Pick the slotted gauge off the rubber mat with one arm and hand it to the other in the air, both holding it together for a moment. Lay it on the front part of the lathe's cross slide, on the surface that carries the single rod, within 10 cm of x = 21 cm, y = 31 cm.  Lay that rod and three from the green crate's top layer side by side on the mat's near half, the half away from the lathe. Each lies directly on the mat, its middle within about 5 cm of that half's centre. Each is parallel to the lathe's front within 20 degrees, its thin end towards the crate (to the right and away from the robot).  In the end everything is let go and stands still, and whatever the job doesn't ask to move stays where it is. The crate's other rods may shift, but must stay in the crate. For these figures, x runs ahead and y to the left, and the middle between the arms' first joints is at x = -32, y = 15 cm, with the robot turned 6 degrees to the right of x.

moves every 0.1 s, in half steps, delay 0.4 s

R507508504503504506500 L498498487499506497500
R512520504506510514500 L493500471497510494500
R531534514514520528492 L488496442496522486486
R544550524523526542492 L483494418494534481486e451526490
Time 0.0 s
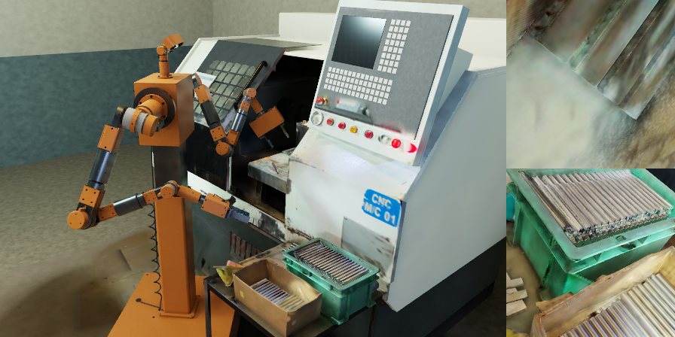C520 R496683616592537492503471404088e355679608 L535667806556583494582444490088e466669772

R557544533527530544489 L481494413492538480482e445530498
R560548532526532545492 L480494414492536480487
R560558537528536545489 L484496437494524486490
R562562533527540542492 L488502459497516494495e472520514
R561574530524546536491 L494504481498508499500e488520527
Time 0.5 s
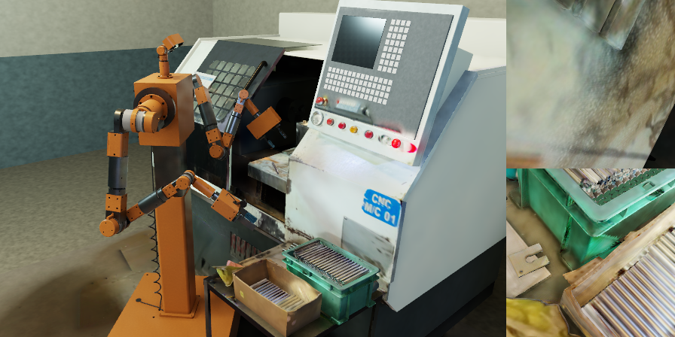C520 R502693620577562485493484401080e380690625 L533665793564574480570433476073e459672770

R557582528521552529493 L497506496
R549594524514558516494 L497504496
R543600514505562507500 L497504496
R535596512501560503500 L497504496e496512520
R529596509497558501500 Le497514528
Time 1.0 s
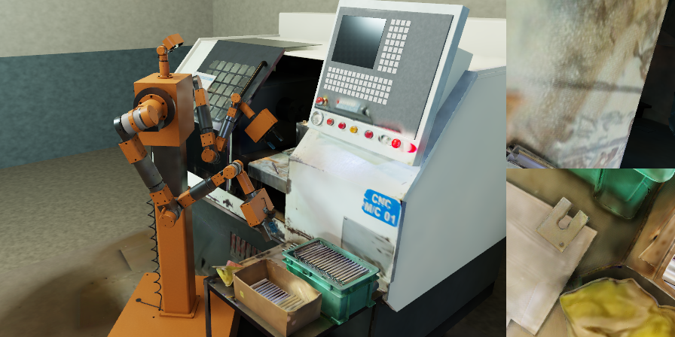C520 R519711629540590481458500409066e423688650 L530663782567567467558426466061e451678772

R518566505496540498500
R508542502498524499500
R497524496499512502500
R494508494
R492506494
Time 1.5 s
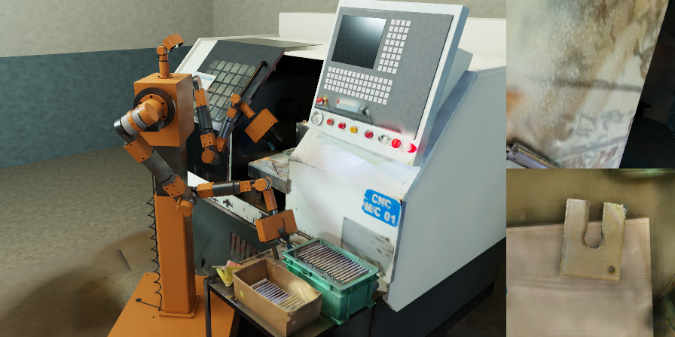C520 R530735633524591467417502445062e436680661 L530664781566567467558426467061e450679774

R493506492
R493506492
R496504495
R496502498
hold
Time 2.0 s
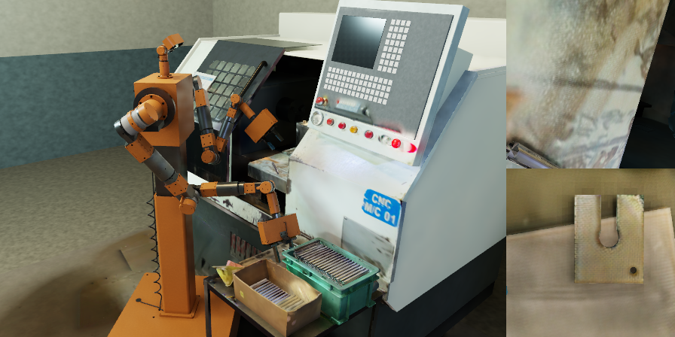C520 R532738634522591465413502451062e438679662 L530664781566567467558426467061e450679775

hold
R499510493502500501500
R499520486503500504500
R496538482503500504493
R496556482503500504493
R498546487
R497528496
R498520499
R498516499
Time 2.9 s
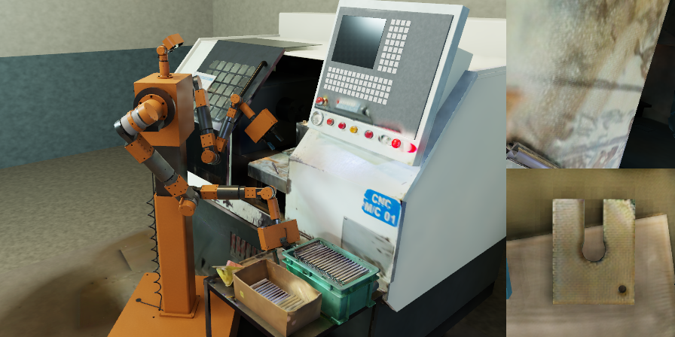C520 R531745631519592467413501451057e439679659 L530664781566567467558426467061e450679775

R500506500501502498460
R495508497502502501460
R497500501502500501460
R500500500500500500463
R500500500500500500463
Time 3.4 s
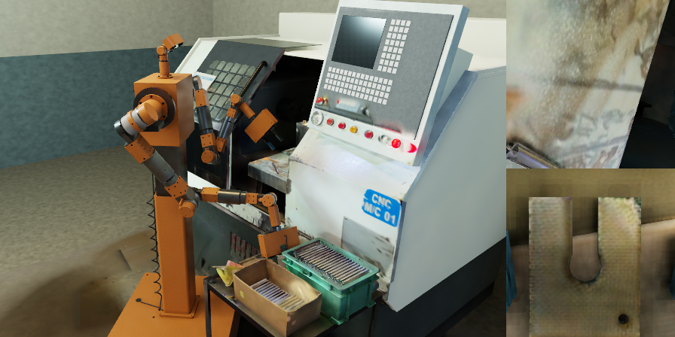C520 R531750629519592467413500451050e439680657 L530664781566567467558426467061e450679775

R493508501502500501463
R496504498
hold
hold
hold
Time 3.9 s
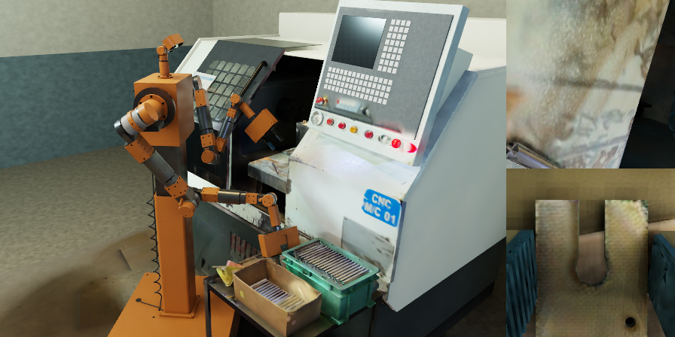C520 R531750630520592468413501451038e439680657 L530664781566567467558426467061e450679775

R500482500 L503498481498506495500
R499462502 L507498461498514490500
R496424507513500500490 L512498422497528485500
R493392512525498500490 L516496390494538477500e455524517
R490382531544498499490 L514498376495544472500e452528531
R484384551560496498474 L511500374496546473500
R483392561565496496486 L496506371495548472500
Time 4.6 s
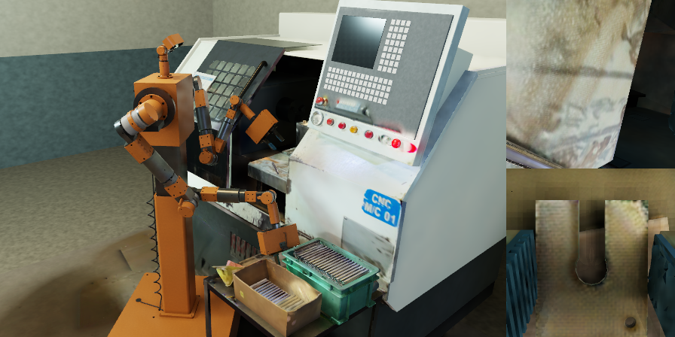C520 R530745630519594470413501451038e439679658 L532663774567562460550422463061e447680775

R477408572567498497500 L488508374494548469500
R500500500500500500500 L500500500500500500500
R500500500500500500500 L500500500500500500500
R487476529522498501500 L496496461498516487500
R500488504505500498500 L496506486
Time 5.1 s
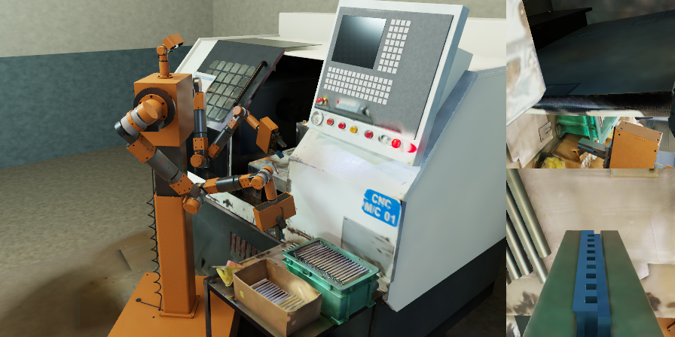C520 R525715643519596519415526454000e446675659 L534661739558541429508411455061e437685780

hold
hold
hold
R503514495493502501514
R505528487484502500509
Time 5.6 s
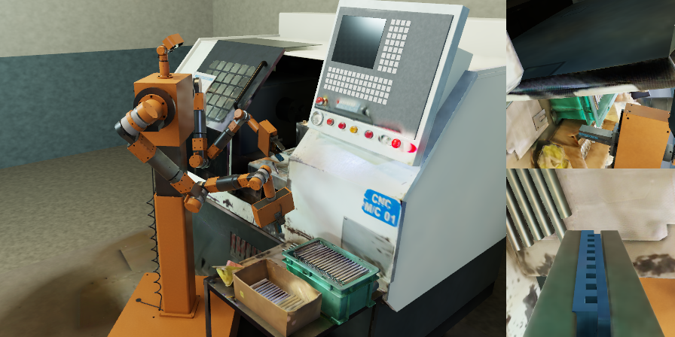C520 R525712645520595526415530456000e447674659 L533662735554539426502411455061e436686782

R504554475467502503524
R508580464452504504519
R508588464450502505533
R506588463450502505522
R503564472466502504519
R502536488480500503508
R502516492491502500500
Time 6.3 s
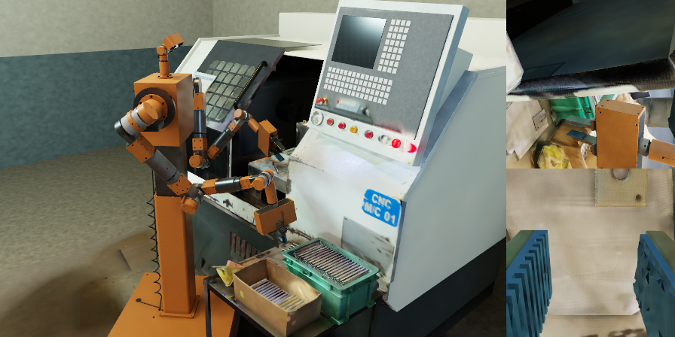C520 R527726638518598497413515452034e442677660 L533662735555539426502411455061e436686782

hold
hold
hold
R501514498504498502500
R504526497509498505500
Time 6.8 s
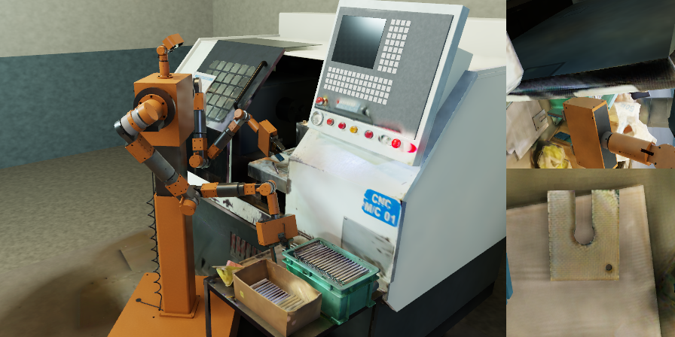C520 R528738633516595474412501452058e440678660 L533662735555539426502411455061e436686782

R504540493511498508500
R507548490513498509500
R504540493509500505500
R503526495504500502500
R501518498
R502512501
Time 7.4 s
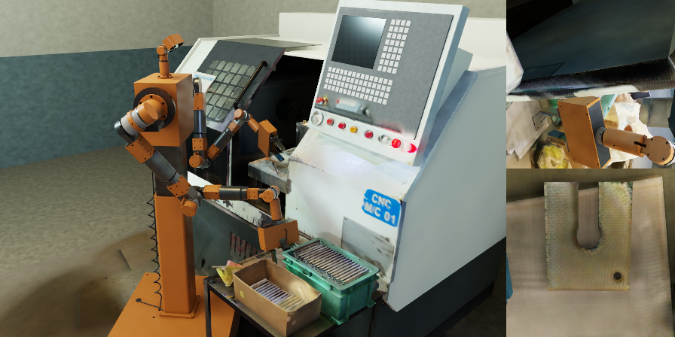C520 R528745633512597481413501450058e442678657 L533662735555539426502411455061e436686782

R500508500
R498508499
R500504500500500500460
R500500500500500500460
R492504498500500500460
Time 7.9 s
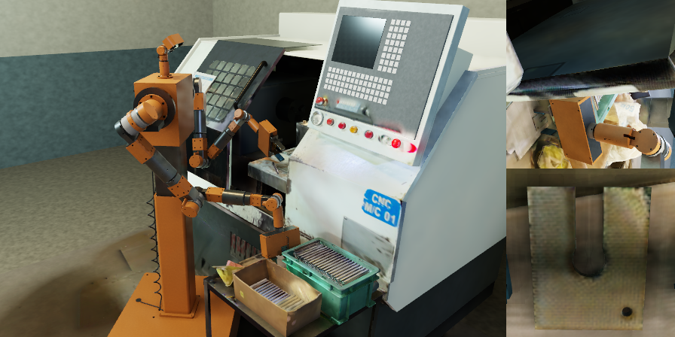C520 R529751632510598484413500450058e444678654 L533662735555539426502411455061e436686782

R497496501500500500463
R497500501500500500463
R500500500500500500463
hold
R500482500 L491502484497506496507
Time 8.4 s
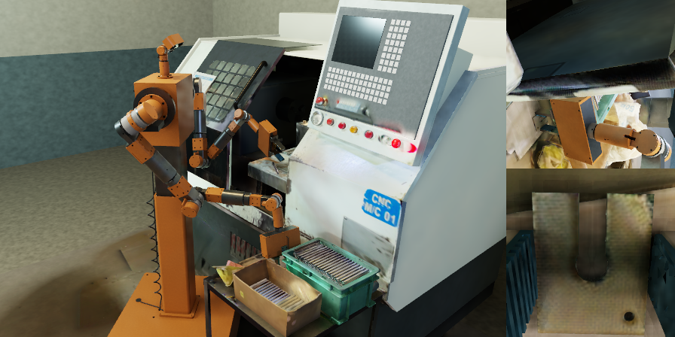C520 R529751632511598484413501450038e444678654 L533662735555539426502411455061e436686782

R500464500 L483504468498514492507
R496426507516500500490 L463514437498528483500
R492392516532498499490 L449518409495540475500
R490380531547498498490 L441522398495544472500
R484384546557496499490 L438524395495546470500
R482396559562496499490 L439520397495546472500
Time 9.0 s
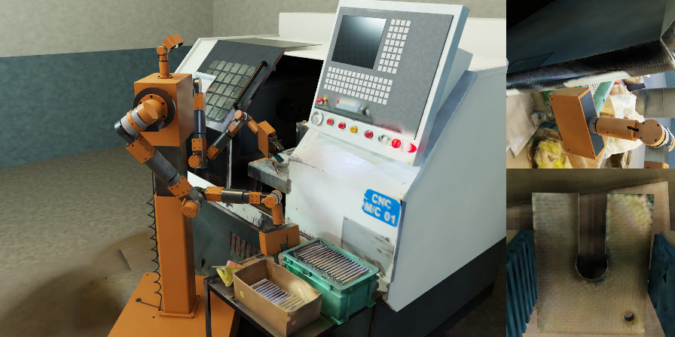C520 R528745633510599486413502450038e445677654 L531661730551534421493410457067e435687783

R482404568564496498490 L444520405496544473500
R477410576566496499490 L460514431497532480500
R480416576564496498490 L479510459499518488500
R479416577567496497490 L490504481500508496500
R476416578566496499490 L497500496
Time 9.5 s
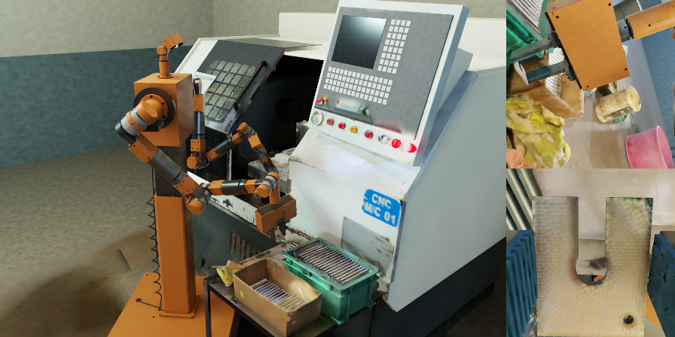C520 R523715645510593537415527454038e452673653 L515667702520520404453416473067e433690791

R478416579566496499490
R478416579568496500490
R478420575565496501490
R476422574564494500490
R483444552543496500490
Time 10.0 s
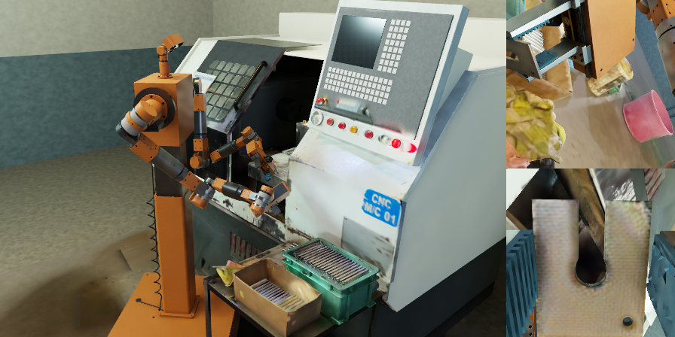C520 R516691667507552585418551476038e456668657 L510669694509518402444420480067e437689792

R491466534527498501490
R496482516513500500490
R498496504
hold
hold
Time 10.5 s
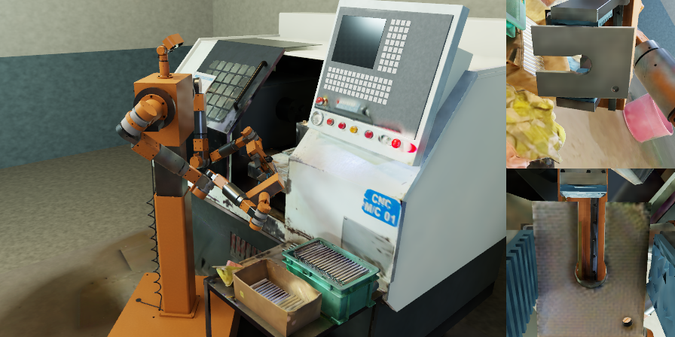C520 R511672685503502600418557501038e457663667 L510669694509518402444420480067e437689792

hold
L500498479
L498494461
L499496454499500502495
L500500457499500502495
L500502475500500500460
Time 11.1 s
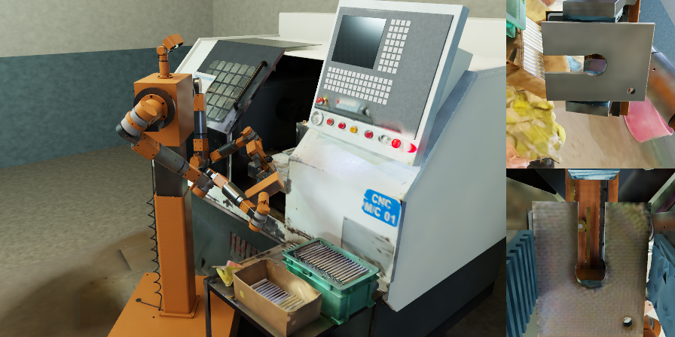C520 R511670686503498600418557504038e456663668 L510669693509518402444420480067e437689791

L500500491498500499460
L499500497498500499460
L500500500500500500460
L500498500500500500460
L500498500500500500460
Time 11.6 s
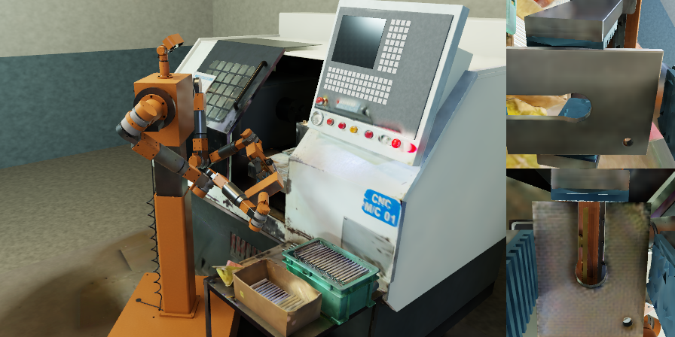C520 R510670686503498600418557504038e456663668 L510669684509518402444419480051e438687785

R500500500500500500515
R500500500500500500515
R500500500500500500512
hold
hold
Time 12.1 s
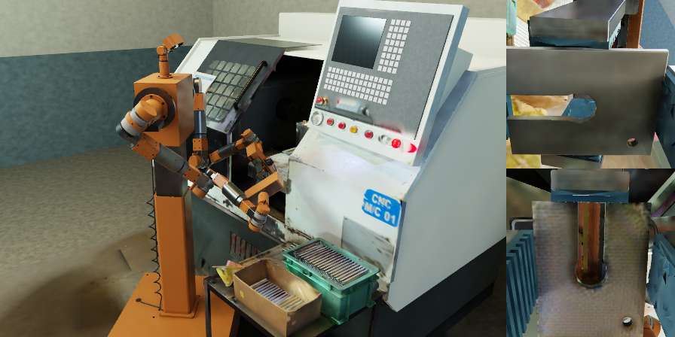C520 R510670686503498600418557504039e456663668 L510669684509518402444419480049e438687785

hold
R502504483 L499498515
R505506466 L497496530
R516520436489490487500 L506496557509486516490
R525532411477482474500 L512498579516470534490
R532536415469476465494 L515496578518464539490
R539540423464472458494 L516498576520462543490
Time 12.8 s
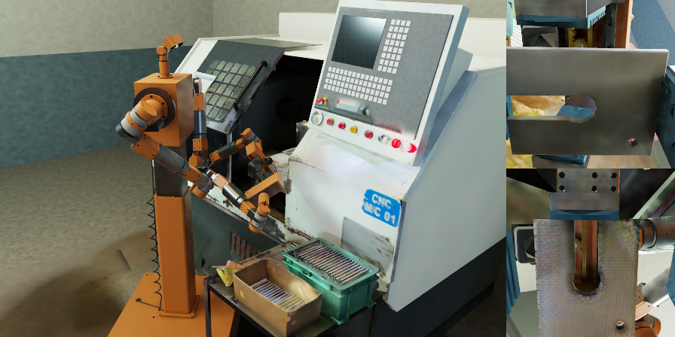C520 R511671684503498600418557504052e457663665 L510667686509517402444419481049e437687785

R540540429462470457494 L519498574520460543490
R539538432461468459495 L520498569520462543490
R538538429461468459494 L525498568519462544490
R540538430462470457495 L528498567520460543490e568476484
R540538430462468457494 L535500566520460543490e582474496
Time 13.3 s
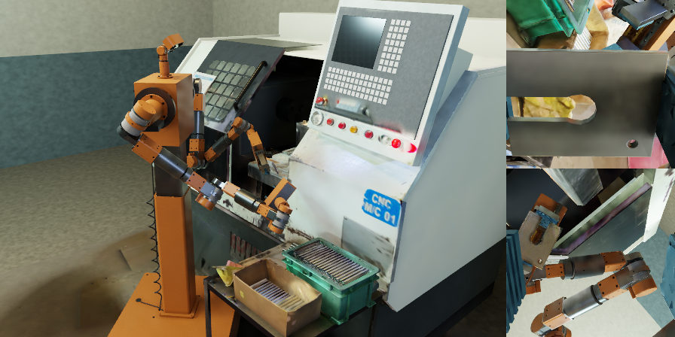C520 R519680664486525596441576472047e466662640 L514668707528540413484413454049e434687782

R539536432462468457495 L539504566521462541490
R540536433462470457493 L541502563521462541490
R539538435462470457495 L541502563520462543490
R539538435462470457494 L545504560520460543490e588452504
R540538433461470459495 L547506561521460541490e587450515
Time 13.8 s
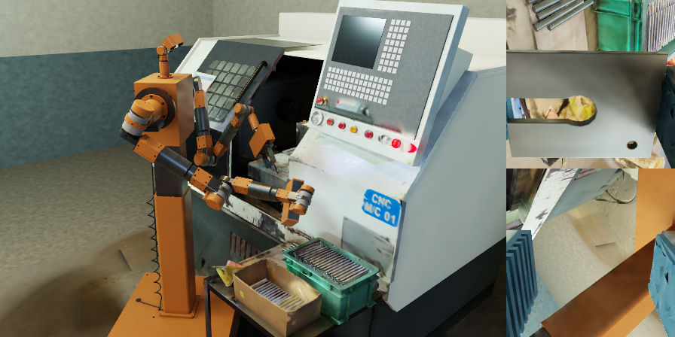C520 R529692646479565573488573432039e474654623 L521670726533569436539428442049e448680774

R539538432461468459493 L548508567523460542490
R538538434462468457495 L546506563522460544490
R535538439464472461494 L542512557519464540490
R533536443465474463500 L542520557519464540490
R522526459476480473500 L525536534512478524490e531484528
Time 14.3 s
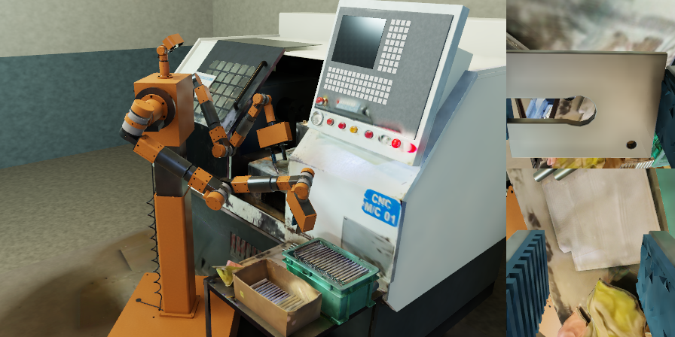C520 R542702627497592540536538415030e472656620 L532673744518591463583466455049e470667772

R514518474485486485500 L511548513503494506490e499516527
R505510487492494494500 L501542507
R500502496 L499526502
L500512500
hold
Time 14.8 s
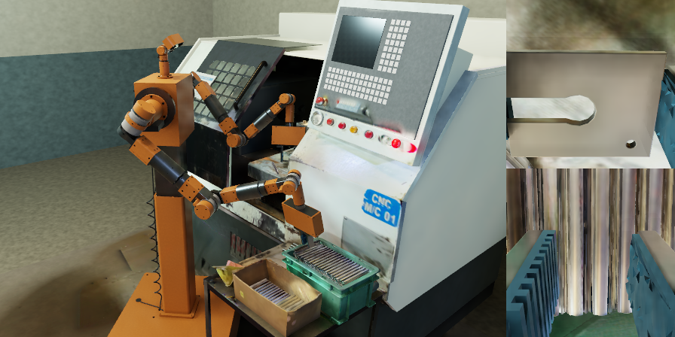C520 R551710613522597514561498421024e463666618 L541680757497598479598499479049e483656775

hold
hold
R505508507 L500500500500500500514
R513516514 L500500500500500500511
R519528519 L499500502500500500508
R523538521
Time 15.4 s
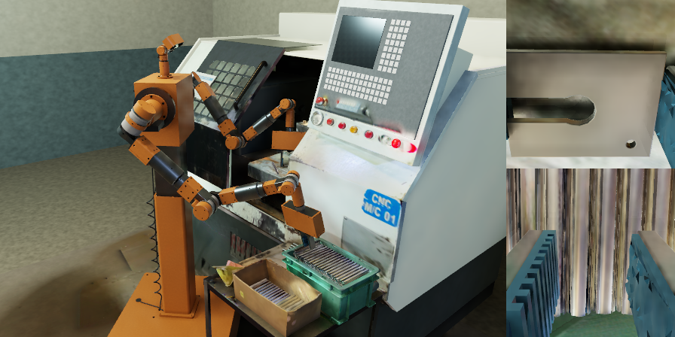C520 R552710612524596512562494422024e462667618 L541684757496598480598500479049e482659777

R513532514 L500488500
R503522504 L500474500
R491510495 L474468511494486494490
R484500487 L449466523488470489490
R478502481 L436478527482464486483
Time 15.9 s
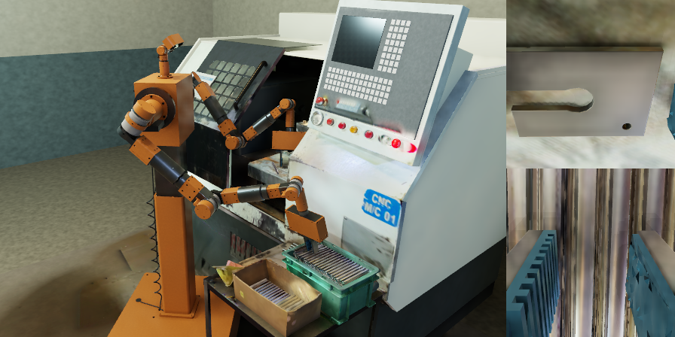C520 R555717615524596512562494422024e463667619 L541684757496598480598499479060e481659776

R476502481 L430488528481460485486e431554493
R476502481 L447496519487472491489e449542502
R478502481 L468500513494484494494
R484492487 L486500506497492496500
R488480493 L496500500
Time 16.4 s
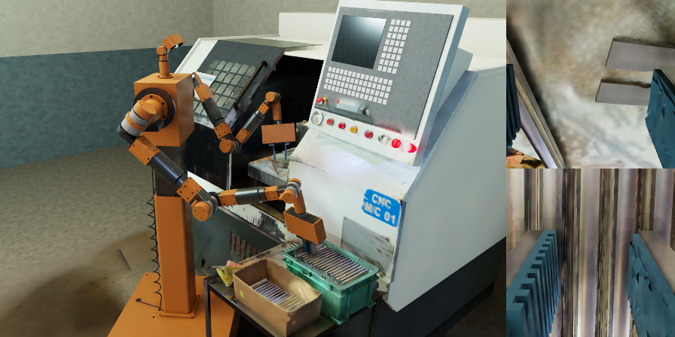C520 R553718614525596512562494422024e461668619 L530676762510595471599490502042e474664773

R469478490504500502500
R449480484506500506500 Le504506518
R457490484504500505506 Le503508520
R472498489504500502506
R485500494
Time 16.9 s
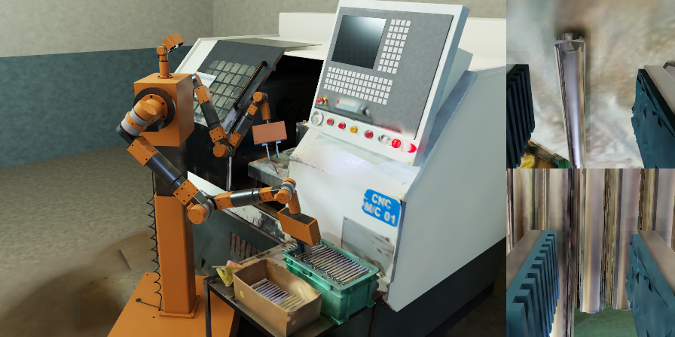C520 R547716610524596513562495422024e457671616 L524676764517593468598487514035e467669773

R495500497
hold
hold
hold
hold
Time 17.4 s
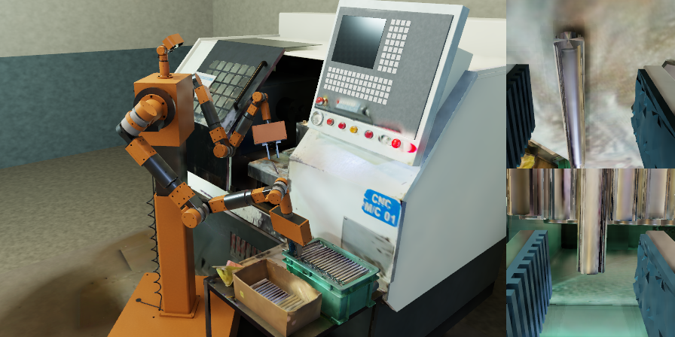C520 R539714607521597516562500422029e454673613 L524676764517593468598487514034e467670775

hold
R500514500 L500510496499500506500
R499528497 L499518493498500512500
R496532498 L498528487498500517494
R496532498 L499536486497500519494
R498520499500500500471 L499528493499500511500
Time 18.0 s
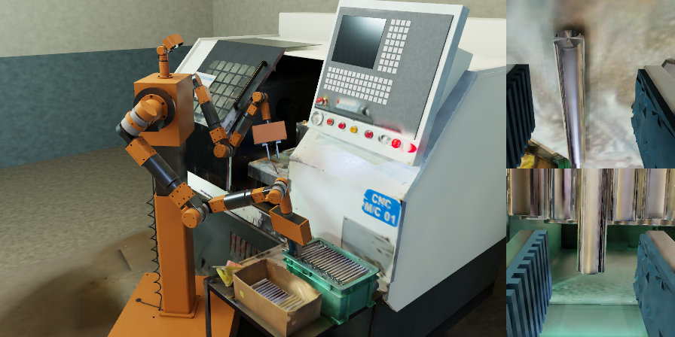C520 R539714607521596516562499422029e453673613 L524677764516593468598488513034e468670775

R497508501500500500471 L498518499e495512518
R500502500500500500481 L498508499500500500470e499510520
R500500500500500500488 L501502503500500500470
R500500500500500500489 L500500500500500500481
R500500500500500500489 L500498500499500502487
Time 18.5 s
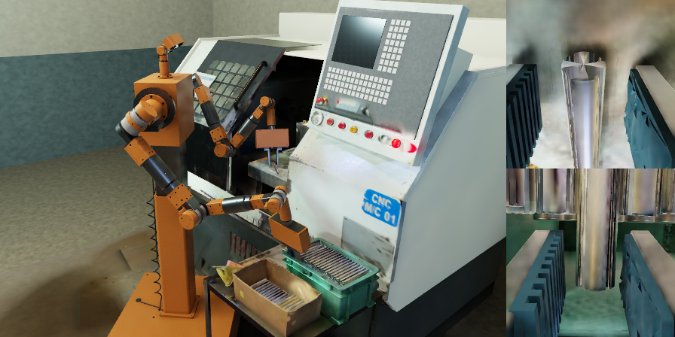C520 R539721607521596516562500422016e451675614 L524684762505594466599500514029e467670775

L499496502499500502487
L500500500500500500487
hold
hold
R500482500 L500486500500502491490
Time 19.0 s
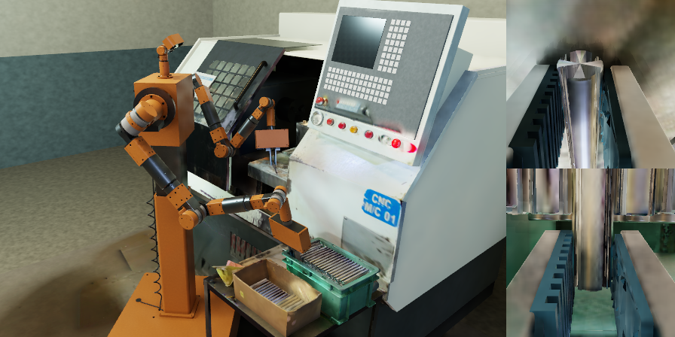C520 R539721607521596516562499422013e451675614 L524684762505594467599500513013e467671777

R500462500 L500470500500504484490
R485440524500508500490 L499454481498510465490
R472426548500518500490 L495442463500516450490
R454458582500530500490 L482464424499518447490
R439492606501540498490 L473490393498516449490
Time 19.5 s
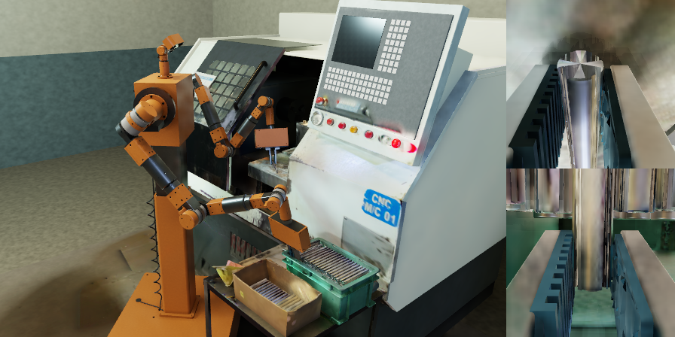C520 R538719607521597516562500422013e451675615 L524682762508594466599496513013e466672777

R432514614501548498490 L467512385500518453490
R433522612500556500490 L467522383499518452490e381560545
R444538592502562501490 L479552396500514457490e380554563
R456552574503566499490 L484574403502514462490
R466562555503568499490 L492586421502510471490
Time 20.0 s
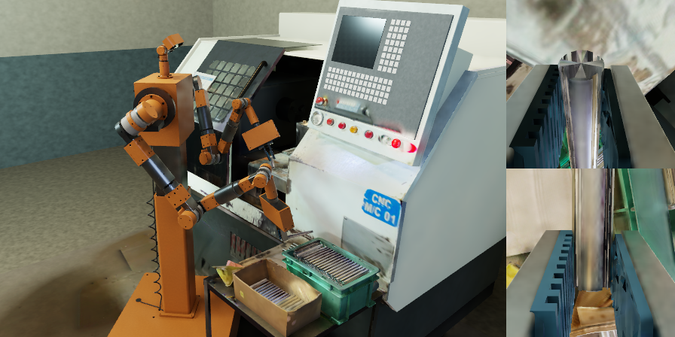C520 R527709625524596510538500408013e445680628 L522672743545581462587451500012e451680777

R473568538502566501490 L499594438503508477490
R480572528502566501490 L500568457502506483490e440508518
R485574519502566501490 L497546476502504492490e453500495
R489578517502566501490 L498520487
R490578515502564501490 L498506499
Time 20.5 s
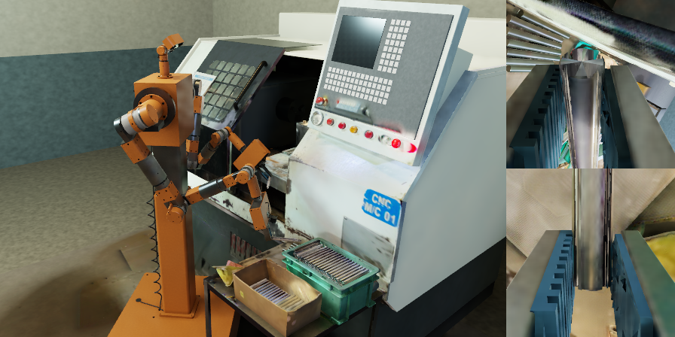C520 R515722643526596494476500403013e427685655 L519686716567558454562422491012e424691791

R491574513501542503490
R495568509500518500490
R496546503500508500490 Le484498487
R498526499 Le482496486
R500510500500500500514
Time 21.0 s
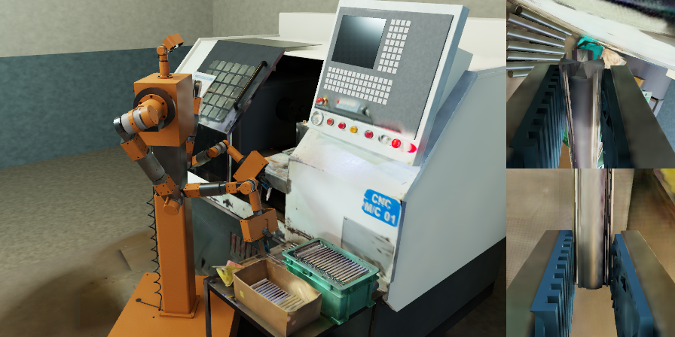C520 R512742648518597481426501433013e422682668 L519694712569555453556418488012e416692793

R500500500500500500510
R500498500500500500505
hold
hold
hold
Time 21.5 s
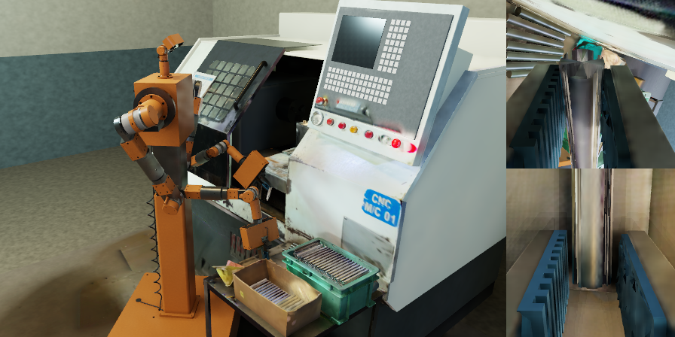C520 R511750649517597480422501437020e421682669 L519694712569555453557418489012e415692791

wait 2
R500486500
R500470500
R502436501502506501500 L501512489
R504408502503510499500 L504524480
R507390504505522498500 L508550459
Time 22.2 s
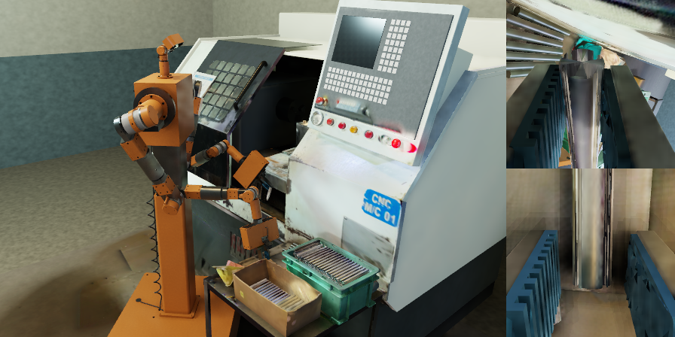C520 R511750648517597480422501437023e422682669 L519694712570554453556418488012e415692791

R505388503506532501500 L513572441e488490464
R511384506507536499500e562472506 L507570420e488484442
R510384507509538500500e568470500 L499562404
R516406517509546500506 L488538399
R524424536511556501506 L482514398
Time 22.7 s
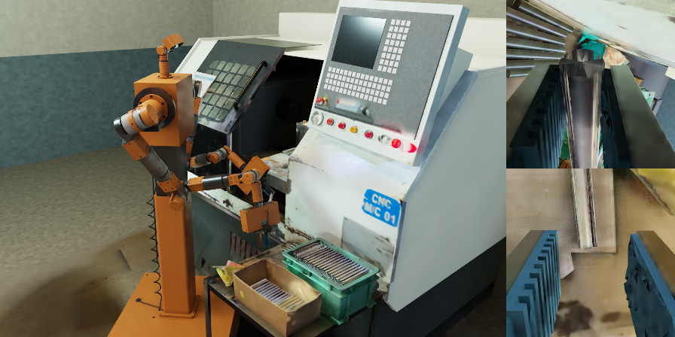C520 R511728648513597481415501448023e428678673 L521701705570554453556418489012e414691787

R525458547511554501512 L488506425e520484463
R525490552511550501509e534474505 L491502454e528496490
R518500539509534500507e523492487 L497498480
R511502517504520500500 L502500496
R505500507502510501500
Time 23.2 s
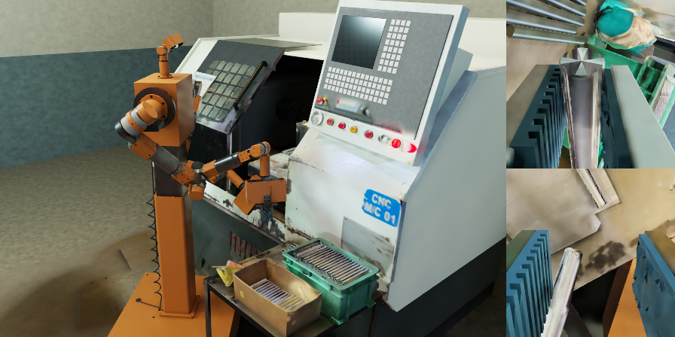C520 R514704654503599486400502491031e444668678 L519712680570554453556418489012e412685771

Le511504508
Le511504508
hold
hold
hold
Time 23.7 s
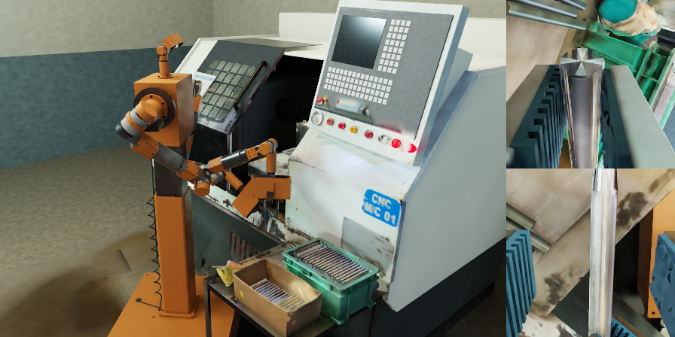C520 R517704661500600491401501515041e449664678 L519713677570555453556418489012e416685770

hold
R498510504
R496520507
R494538511500502500491
R494550511500502500491e482526479
R494542508501500503492e488528471
